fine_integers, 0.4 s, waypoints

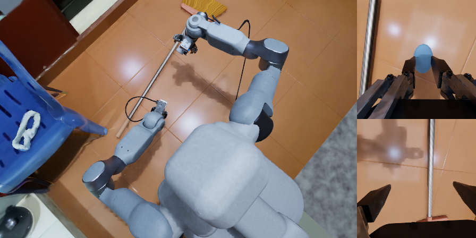R 484 -466 216, 24 1 -97, 95 18 24, 100. L 364 -129 100, 23 -32 -92, -94 -33 -12, 23. Camera 97 23 1435, 11 -13 -99, -76 -65 0
48372,-46625,21592,18897,22626,2438,10028,36383,-12865,9960,23896,-17397,5821,2327

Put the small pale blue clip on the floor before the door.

48417,-46673,21643,18960,22520,2398,10139,36793,-18570,3560,24061,-16805,6531,0
